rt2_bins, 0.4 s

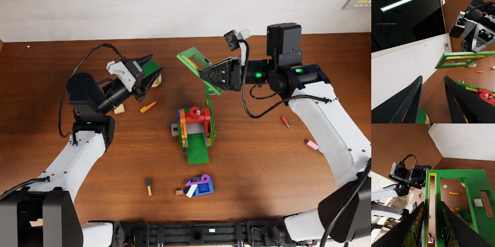R 389 -25 294, 18 94 -30, 68 -34 -65, 30. L 421 106 293, 62 -78 4, -75 -60 -27, 39. Camera 67 31 785, 36 0 -93, -2 -100 -1

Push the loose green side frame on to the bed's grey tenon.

0 128 148 128 144 143 120 255 128 128 128 128 127 128 154
